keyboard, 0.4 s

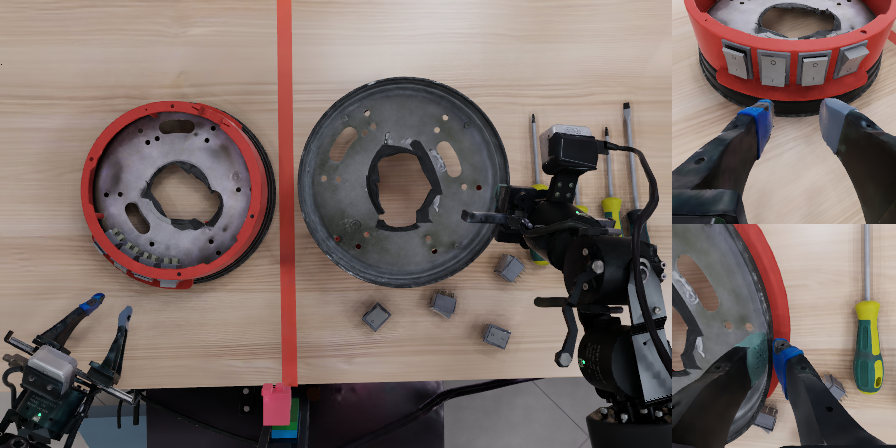R 217 681 34, -15 92 36, 98 18 -5, 5. L -242 740 -98, 43 34 84, 89 -1 -45, 29. Camera 808, 4 100 0, 100 -4 0

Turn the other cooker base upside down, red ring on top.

R> a8 r43 w7 i17 q13 l8 x5 L> x1
